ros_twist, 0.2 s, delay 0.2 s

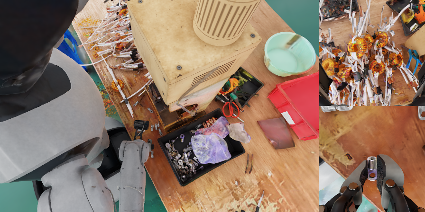R 187 -124 24, 23 16 -96, 83 -55 10, 12. L 461 347 411, 81 -22 -55, -26 -96 0, 121. Camera 180 -269 996, 16 29 -94, 88 -48 0

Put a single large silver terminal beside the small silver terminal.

right_twist: {linear: {x: 0.000, y: -0.001, z: -0.007}, angular: {x: 0.00, y: 0.00, z: -0.02}}
right_gripper: {position: 0.024}
left_twist: {linear: {x: 0.000, y: 0.000, z: 0.000}, angular: {x: 0.00, y: 0.00, z: 0.00}}
left_gripper: {position: 0.121}
